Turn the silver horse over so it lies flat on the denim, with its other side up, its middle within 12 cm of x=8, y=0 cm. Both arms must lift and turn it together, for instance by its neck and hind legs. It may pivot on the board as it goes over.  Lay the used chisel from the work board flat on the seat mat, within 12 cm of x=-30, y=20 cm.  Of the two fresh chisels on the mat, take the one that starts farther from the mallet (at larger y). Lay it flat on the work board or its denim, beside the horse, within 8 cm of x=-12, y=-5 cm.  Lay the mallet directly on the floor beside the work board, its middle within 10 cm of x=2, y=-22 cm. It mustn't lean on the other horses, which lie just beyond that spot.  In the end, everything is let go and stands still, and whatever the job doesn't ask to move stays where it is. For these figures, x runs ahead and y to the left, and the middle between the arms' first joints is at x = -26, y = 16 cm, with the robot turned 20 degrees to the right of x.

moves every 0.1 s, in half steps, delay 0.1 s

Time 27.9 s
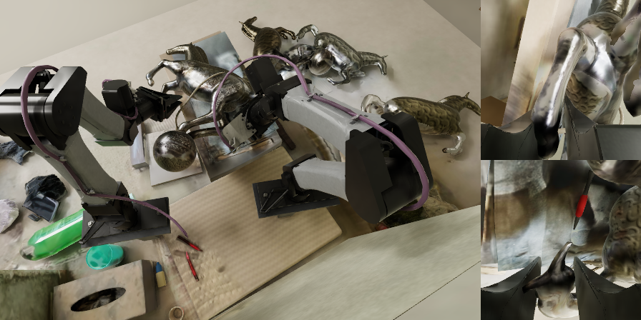C568 R509668351471592526436461566034 L452670371544542579519409538016

R470452544518512515490 L445396574533474504490
R462446555522510516490 L428386587537470504490
R466448556523508513490 L431390582535470505490
R470448556525506511490 L434396575535472505490
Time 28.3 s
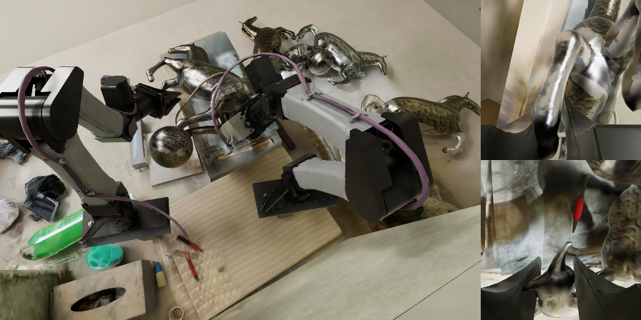C568 R508668351468592525441461570033 L451667374543542580519409537016

R464448563526502508490 L430400574534472506490
R454448570528498508490 L425402578531474504490
R456450570528498508490 L426404575531474504490
R453448575528496509490 L423406579532474506490
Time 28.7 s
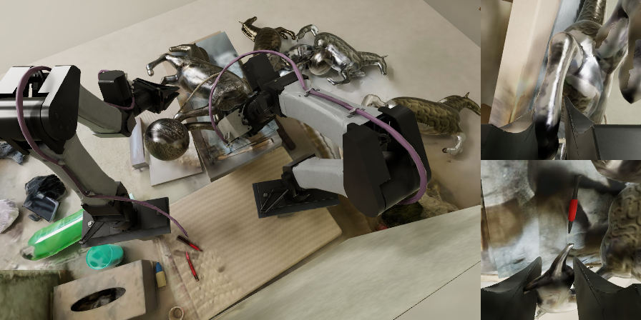C568 R506668353469592525443461572032 L449665377541541581518409536015

R450444578528494509490 L421410577532476506490
R445444586528494509490 L417410585530478507490
R441440589528494509490 L414412588529478505490
R443440589528494509490 L415414588529480505490
